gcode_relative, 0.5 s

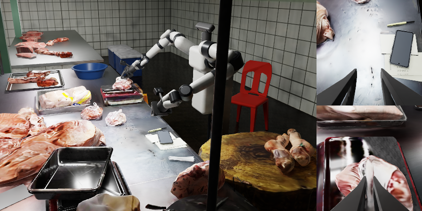R 358 -655 194, 69 -34 -64, -26 -94 22, 10. L 410 258 225, 15 -70 -70, -99 -7 -14, 36. Camera 931 1690 831, -33 -88 -34, -94 35 0

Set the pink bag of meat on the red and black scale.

T1 G91 G1 X2.6 Y-0.6 Z-0.2 A0.1 B-0.6 C0.0 S36.1
